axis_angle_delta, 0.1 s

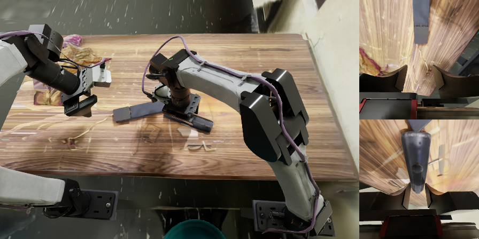R 296 -15 35, -1 -2 -100, 95 -32 0, 43. L 290 315 122, 11 -33 -94, -96 -29 0, 75. Camera 12 -14 628, 42 6 -91, 6 -100 -4

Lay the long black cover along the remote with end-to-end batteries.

right position: 0.0 0.0 0.6; rotation: 0.59 -0.55 0.59 0.4; gripper: 4.3
left rotation: -0.10 0.99 0.01 0.1; gripper: 7.5
